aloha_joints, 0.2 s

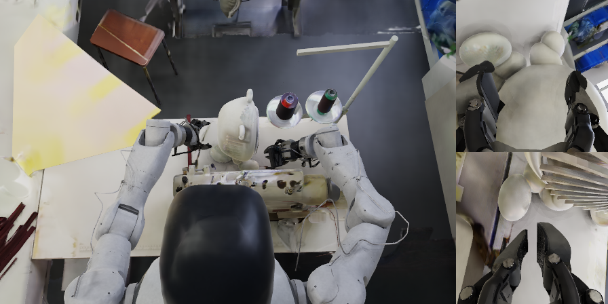R joints -28 -52 9 -47 -101 -45 -46, 474 -178 86, 5 78 -62, 95 15 27, 9. L joints 44 -85 -62 -48 -39 54 -17, 556 42 96, 29 -59 -75, 91 -8 42, 72. Camera 62 -28 1394, 31 0 -95, -2 -100 0
[0.760, -1.481, -1.085, -0.832, -0.678, 0.934, -0.293, 0.60, -0.489, -0.911, 0.155, -0.812, -1.764, -0.793, -0.807, 0.08]

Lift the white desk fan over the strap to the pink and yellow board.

[0.753, -1.493, -1.080, -0.814, -0.676, 0.925, -0.293, 0.59, -0.483, -0.930, 0.141, -0.782, -1.790, -0.760, -0.840, 0.43]
